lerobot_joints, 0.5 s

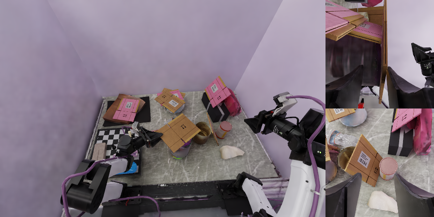R joints -31 46 73 -55 -44 -21, 220 -313 347, 90 26 -34, 28 -96 0, 48. L joints -15 79 12 63 40 -88, 255 92 168, 56 -82 -4, 2 -3 100, 34. Camera -82 72 826, 63 -1 -78, -5 -100 -3
{"right_j1.pos": -31.3, "right_j2.pos": 45.9, "right_j3.pos": 72.6, "right_j4.pos": -55.2, "right_j5.pos": -44.0, "right_j6.pos": -20.5, "right_grip.pos": 54, "left_j1.pos": -15.0, "left_j2.pos": 78.9, "left_j3.pos": 12.3, "left_j4.pos": 63.1, "left_j5.pos": 40.2, "left_j6.pos": -87.9, "left_grip.pos": 39}

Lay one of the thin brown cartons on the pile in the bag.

{"right_j1.pos": -31.3, "right_j2.pos": 45.9, "right_j3.pos": 72.6, "right_j4.pos": -55.2, "right_j5.pos": -44.0, "right_j6.pos": -20.5, "right_grip.pos": 54, "left_j1.pos": -16.8, "left_j2.pos": 80.9, "left_j3.pos": 15.4, "left_j4.pos": 64.7, "left_j5.pos": 38.0, "left_j6.pos": -88.0, "left_grip.pos": 38}
